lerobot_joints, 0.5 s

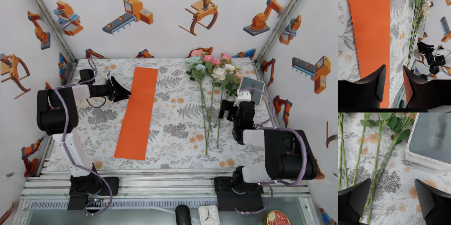R joints -1 84 19 39 5 2, 358 -330 61, 90 -11 -43, -11 -99 4, 92. L joints 7 118 71 -8 59 -27, 434 202 85, 41 -82 -40, 1 -44 90, 35. Camera -111 -2 852, 50 -1 -87, -1 -100 1
{"right_j1.pos": -0.9, "right_j2.pos": 83.9, "right_j3.pos": 19.4, "right_j4.pos": 39.3, "right_j5.pos": 4.7, "right_j6.pos": 1.6, "right_grip.pos": 100, "left_j1.pos": 6.8, "left_j2.pos": 118.4, "left_j3.pos": 71.0, "left_j4.pos": -7.8, "left_j5.pos": 58.8, "left_j6.pos": -26.9, "left_grip.pos": 38}

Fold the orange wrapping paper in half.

{"right_j1.pos": -0.9, "right_j2.pos": 83.9, "right_j3.pos": 19.4, "right_j4.pos": 39.3, "right_j5.pos": 4.7, "right_j6.pos": 1.6, "right_grip.pos": 100, "left_j1.pos": 10.5, "left_j2.pos": 110.9, "left_j3.pos": 83.7, "left_j4.pos": -39.8, "left_j5.pos": 49.5, "left_j6.pos": -8.1, "left_grip.pos": 76}
